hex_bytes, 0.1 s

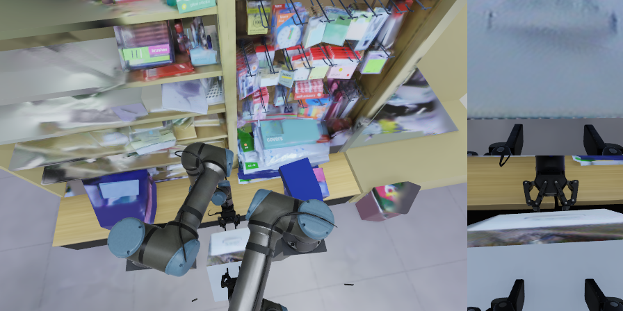R -33 1436 65, -9 64 76, 99 -1 12, 60. L -54 1561 293, 11 61 -78, -99 0 -14, 60. Camera 1804, -2 88 47, 100 2 0

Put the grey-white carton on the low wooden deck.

8097FF8058008008004FF7F27FE7F880080080051D
